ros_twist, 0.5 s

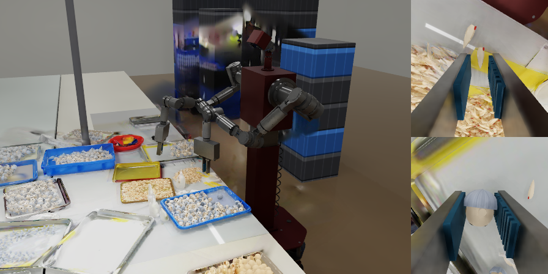R 535 -232 41, 17 2 -98, -47 -87 -10, 24. L 348 32 15, 1 0 -100, -44 90 0, 16. Camera 942 1681 839, -32 -88 -34, -94 34 0

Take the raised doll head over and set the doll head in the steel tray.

right_twist: {linear: {x: 0.000, y: 0.000, z: -0.022}, angular: {x: -0.01, y: 0.00, z: 0.00}}
right_gripper: {position: 0.037}
left_twist: {linear: {x: -0.001, y: 0.000, z: -0.005}, angular: {x: 0.00, y: 0.00, z: 0.01}}
left_gripper: {position: 0.002}
